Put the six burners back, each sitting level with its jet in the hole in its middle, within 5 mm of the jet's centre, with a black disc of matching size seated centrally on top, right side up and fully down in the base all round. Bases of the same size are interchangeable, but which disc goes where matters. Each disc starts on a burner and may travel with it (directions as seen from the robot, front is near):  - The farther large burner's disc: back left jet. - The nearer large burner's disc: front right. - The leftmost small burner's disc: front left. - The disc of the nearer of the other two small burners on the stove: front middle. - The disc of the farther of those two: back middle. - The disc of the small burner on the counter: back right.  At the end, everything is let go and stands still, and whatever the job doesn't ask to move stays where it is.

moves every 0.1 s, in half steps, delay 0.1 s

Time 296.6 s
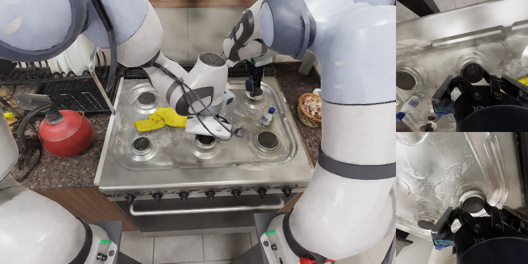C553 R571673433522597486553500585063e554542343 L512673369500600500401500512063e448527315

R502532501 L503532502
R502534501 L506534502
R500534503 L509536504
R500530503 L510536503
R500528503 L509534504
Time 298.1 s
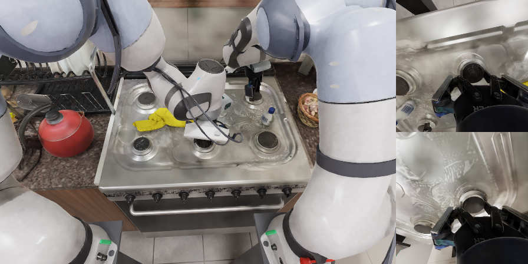C553 R571679432523596486552500586063e554545345 L510677368499600500401499512063e449528317

R498512503 L511526506
R498512503 L511526506
R498512503 L511526506
R498512503 L511526506
R498510503 L509526504
R498508503 L506526502
R496504502 L504520501
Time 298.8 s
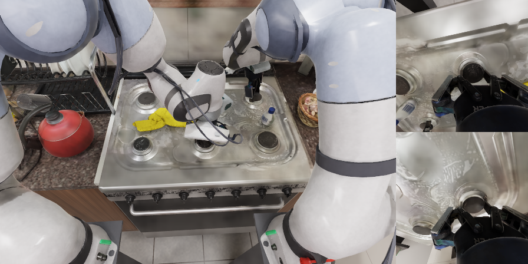C553 R571680432523596486552500586063e554545345 L512679368501600501401501512063e449529318

R496504502 L502508501
R496504502
R497504500
R497504500
R497504500
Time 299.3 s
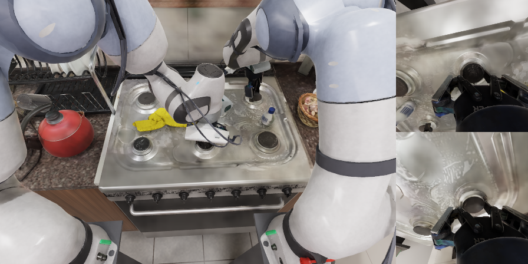C553 R571680432522597486553500585063e554545345 L512680369501600501401501512063e450530319

R497504500
R497504500
R500504500
R498504499
R498504499
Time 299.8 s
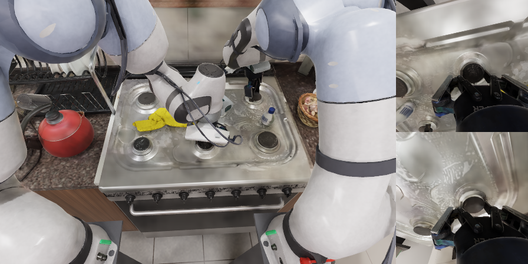C553 R571680433522597486553500585063e554545345 L512680368500600500401500512063e450530319

R498504499
R498504499
R498502499500500500525 L500496500500500500525
R500498497500500500525 L500494500500500500525
R500480497500500500525 L500474500500500500525
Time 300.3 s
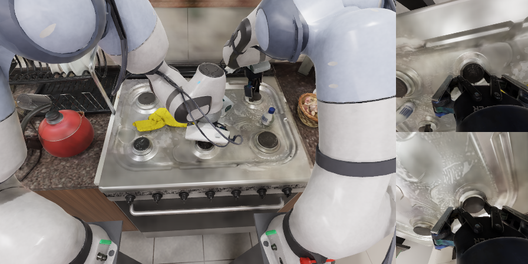C553 R571680433522597486553500585070e554545345 L512680368500600500401500512069e450530319

R501458498500500500517 L502454501500500500519
R507416500500486503500 L501414506512500497507
R511380496502474507500 L498376506525500494500
R522358484502462511500 L485346504538500493500
R536350469503454512500 L468332496548500493500
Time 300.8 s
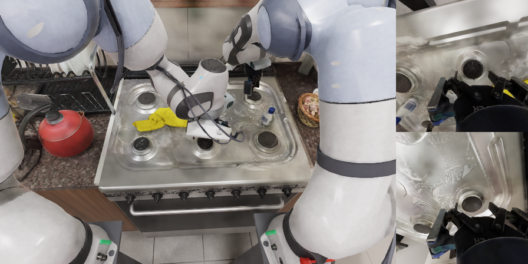C553 R570672435520597489546501589088e556541342 L513672371500600505401499512088e448526313

R548356453503450512500 L453334490553500492500
R554368441503448512500 L442342487556500489500
R554380438503448512500 L441358486550500490500
R550388440504450511500 L444372485544500491500
R542402447506458509500 L451390486534500491500
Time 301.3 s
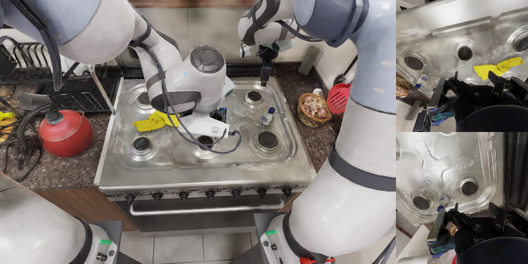C553 R577652431512599495519502598088e563529331 L507648372502594535401498512088e438516292

R536414452505464506500 L460404487529502492500
R527430458505472504500 L466424489520502493500
R520444463503478500500 L472438491518502493500
R515460466501484498500 L476456492512502494500
R512472471500490497500 L482470494509502494500
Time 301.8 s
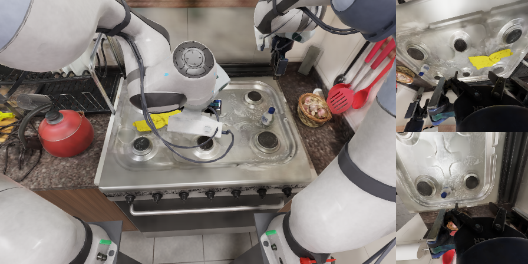C553 R581642428507600499505500600088e569523323 L503636371504589546401498511088e432513279

R510478473500492497500 L485478494506502495500
R512480474500492497500 L488482496506502495500
R512478477501492496500 L488482496506502495500
R512478477501494496500 L490480497506502495500
R511478478 L488482496505502496500
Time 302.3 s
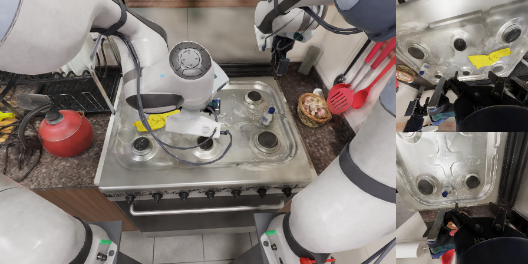C553 R582641427508600499502501600088e569522321 L502636371505588547401499512088e431513276

R506482482 L490484497
R501488488 L492488497
R499496494 L497494498
hold
R499506504 L503504502
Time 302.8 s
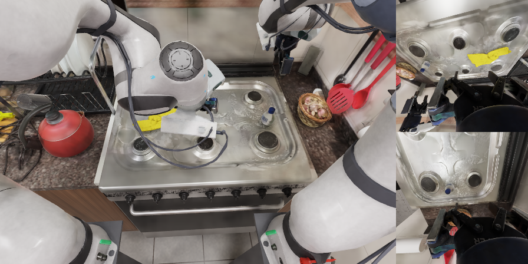C553 R582638424509600500501500600088e571520317 L500633370506587549401500512088e429513273

R501506506 L505506504
R502506507 L505506504
R502506507 L505506504
R502506507 L505506504
R502506507 L505506504
R502504507 L505506504
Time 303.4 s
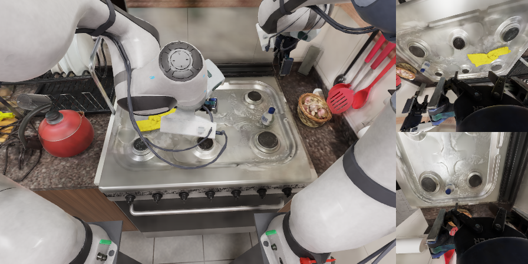C553 R582639424509600500501500600088e570520317 L500633370506587549401500512088e429513273

R501500508 L505506504
R501498508 L505504504
R501498508 L505502504
R502498504 L505498504
L505498504
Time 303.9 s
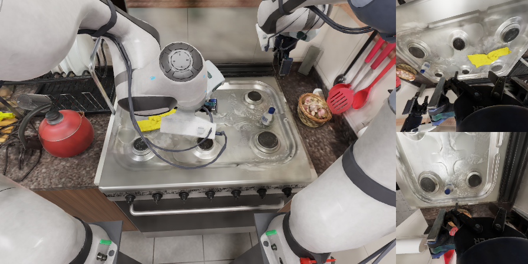C553 R582639425509600500501500600088e570520318 L500634370506587548401500513088e429513273

L503498502
hold
hold
hold
hold
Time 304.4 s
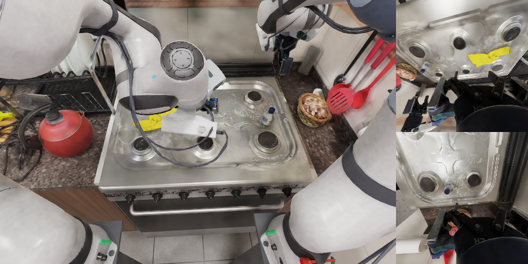C553 R582639425509600500501500600088e570520318 L501634371506587548401500513088e429513274

hold
hold
hold
hold
hold
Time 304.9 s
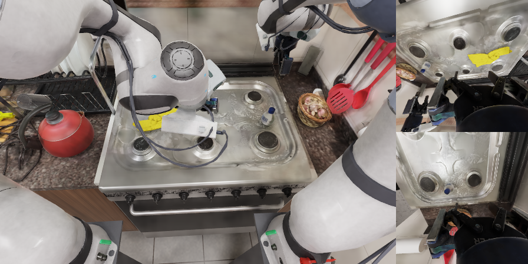C553 R583639425509600500502500600088e570520318 L501634371506587548401500513088e429513274

hold
hold
hold
hold
hold
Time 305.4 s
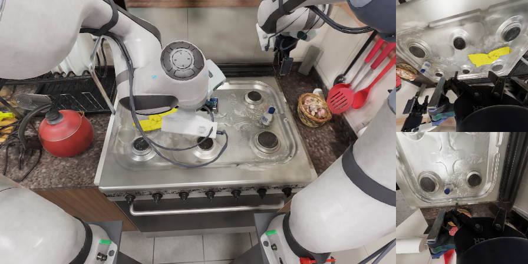C553 R583639425509600500502500600088e570520318 L501634371506587548401500513088e429513274

done
